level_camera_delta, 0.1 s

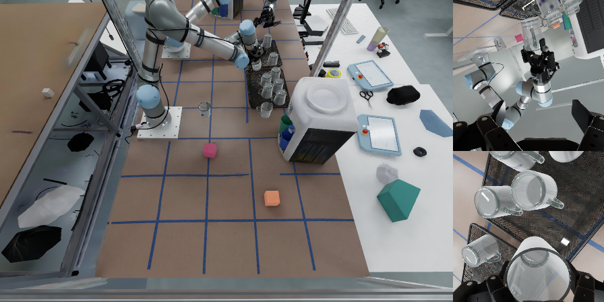R 181 865 1148, 27 91 31, -81 39 -43, 73. L 228 768 1404, -33 0 -94, 87 -38 -31, 87. Camera 1004, -2 88 48, 100 2 0

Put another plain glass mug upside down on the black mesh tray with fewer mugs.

R562466574529489471460 L500500500500500500501
